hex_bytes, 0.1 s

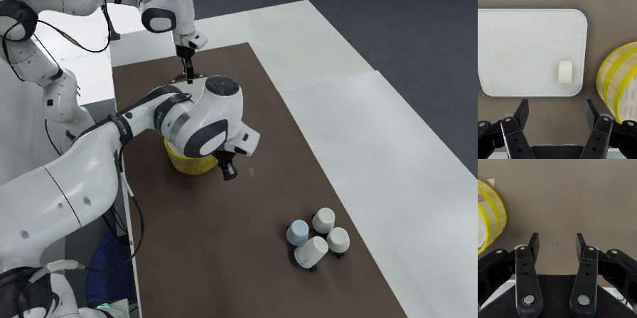R -42 721 440, -3 100 3, 38 4 -93, 48. L -211 784 938, -6 100 -3, 31 -1 -95, 72. Camera 1003, 0 83 56, 100 0 0

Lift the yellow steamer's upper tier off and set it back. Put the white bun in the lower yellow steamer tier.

7E87688358068097FA7507F781C85F7FC80C7FE2E7
